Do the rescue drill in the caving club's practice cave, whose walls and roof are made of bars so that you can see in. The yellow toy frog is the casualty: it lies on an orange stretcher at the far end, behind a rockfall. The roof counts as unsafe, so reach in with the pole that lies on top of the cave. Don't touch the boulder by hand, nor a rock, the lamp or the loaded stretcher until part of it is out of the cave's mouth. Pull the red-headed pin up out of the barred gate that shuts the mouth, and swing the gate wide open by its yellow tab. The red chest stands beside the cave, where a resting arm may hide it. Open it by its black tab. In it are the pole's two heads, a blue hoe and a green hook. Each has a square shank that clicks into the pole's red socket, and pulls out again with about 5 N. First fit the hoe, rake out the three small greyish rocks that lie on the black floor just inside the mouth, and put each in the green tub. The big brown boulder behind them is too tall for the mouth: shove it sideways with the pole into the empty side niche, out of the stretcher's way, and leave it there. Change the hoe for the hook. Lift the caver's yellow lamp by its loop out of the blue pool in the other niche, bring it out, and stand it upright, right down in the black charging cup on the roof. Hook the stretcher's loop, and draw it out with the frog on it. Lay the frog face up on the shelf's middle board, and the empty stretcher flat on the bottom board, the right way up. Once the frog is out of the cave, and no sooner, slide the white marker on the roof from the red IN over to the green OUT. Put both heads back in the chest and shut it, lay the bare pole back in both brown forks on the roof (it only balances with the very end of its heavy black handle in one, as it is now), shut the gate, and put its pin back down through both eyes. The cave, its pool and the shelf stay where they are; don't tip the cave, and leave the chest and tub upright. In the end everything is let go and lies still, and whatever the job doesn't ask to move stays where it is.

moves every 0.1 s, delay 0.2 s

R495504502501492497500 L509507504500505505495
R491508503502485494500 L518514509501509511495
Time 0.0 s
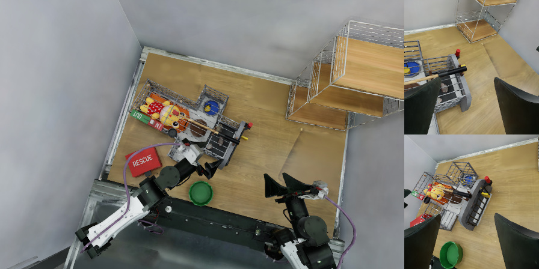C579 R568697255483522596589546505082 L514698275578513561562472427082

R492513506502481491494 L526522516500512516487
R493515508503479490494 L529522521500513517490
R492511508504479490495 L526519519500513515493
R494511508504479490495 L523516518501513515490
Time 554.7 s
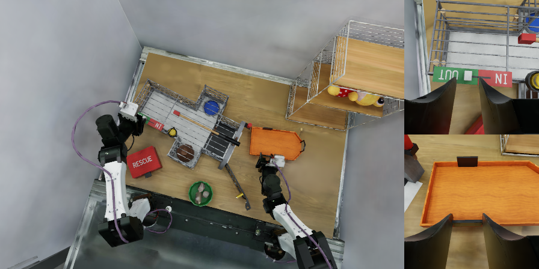C579 R579761280515530594599496486044 L438731315533552579592499462033

R500476508509502502490
R501476508509502502490
R501476508509502502490
R501476508509502502490
R501475508509502502490
R501476508509502502490
R501476508509502502490
R501476508509502502490
R500476508509502502490
R501476508509502502490
R501477507508502502490
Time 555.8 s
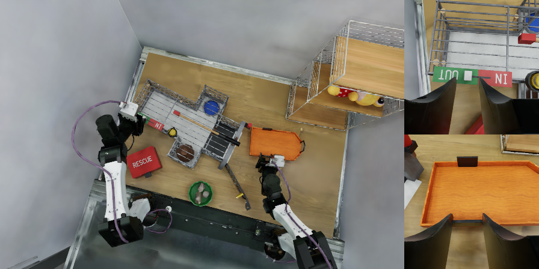C579 R579762279515532594599495486044 L438731315533552579592499462033

R501481506507502501490
R501484505506502501490
R501485505505502501490
R502485505505502501490
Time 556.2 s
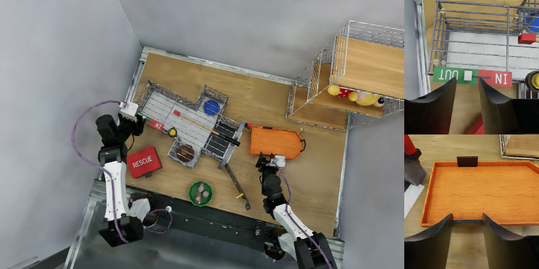C579 R579760280514529595599497486044 L438731315533552579592499462033

R502485504505502501490
R502486504505502501490
R502487503505502501490
R502488503505502501490
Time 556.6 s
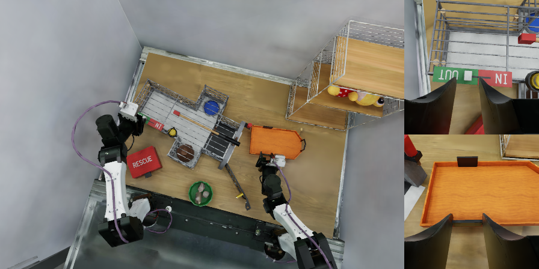C579 R579759281514529595599497486044 L438731315533552579592499462033

R502488503505502501490
R509490500504500500490 L501495487495501499500
R515492497502498500490 L502489474491502498500
R525492495 L504479464490503499500
R529494491 L507471458491504500500
R527501488499497500490 L511471457493505501500
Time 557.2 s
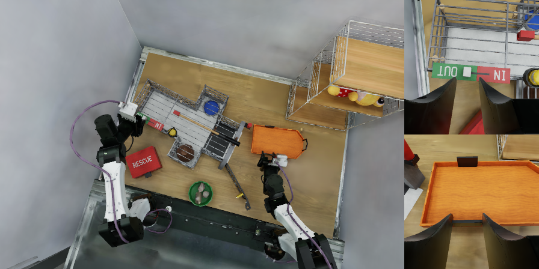C579 R582757281515527595599497485044 L438730313533555577592497462033

R526506487498496499490 L519482454492506503500
R526506488497496500490 L525496452490507505500
R524506488498496500490 L527506455489507505500
R524504489498496500490 L528508456489507506500
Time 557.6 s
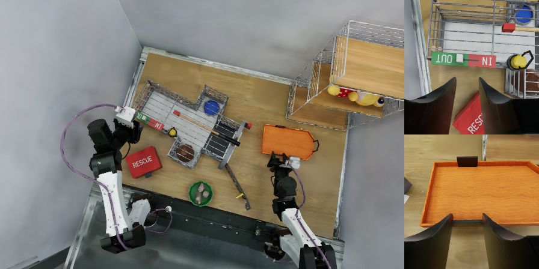C579 R593755280517525595599498483044 L440720303534558574591497459033

R523504488498496500490 L526509456489506507500
R522505489498496500490 L524510458489505507500
R524503489499497500490 L526510459490505507500
R525501490499497500490 L527511460491504506500
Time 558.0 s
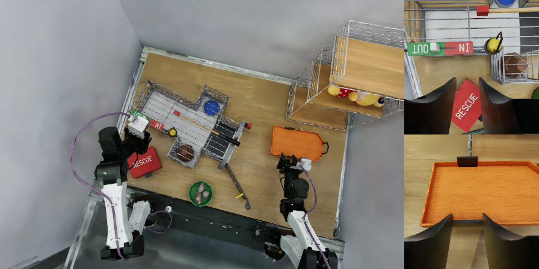C579 R603754278518526595598499481044 L449720292538565566587498451033

R523500491500497500490 L525511464491503505500
R525498495501497499490 L528512467492502504500
R526494499502497499490 L529514470493502504500
R523493502502497498490 L526515475493501504500
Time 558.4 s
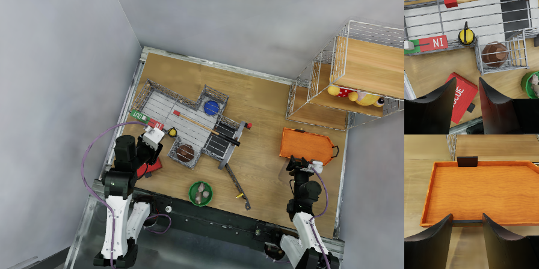C579 R613755275521527594598499479044 L459719283542568560582501442033

R522491510503498498490 L527514477495501504492
R518491516504498498490 L527512481496501503492
R515492518505498498490 L526512483497501503494
R510497518504499498490 L530511484498502502495
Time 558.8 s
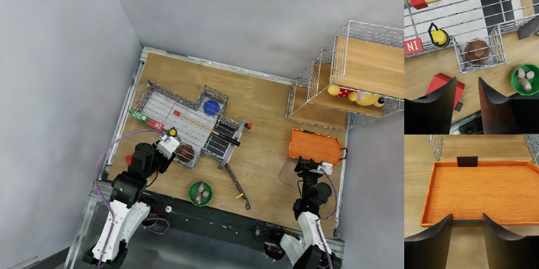C579 R622754274523526594597499477044 L470720275545571554576501435031

R506500517502499499490 L531511486499501502495
R503502518501499500490 L535511487500502502500
R502498514 L537511486500503501494
R501495510503499499490 L537510487500503501494
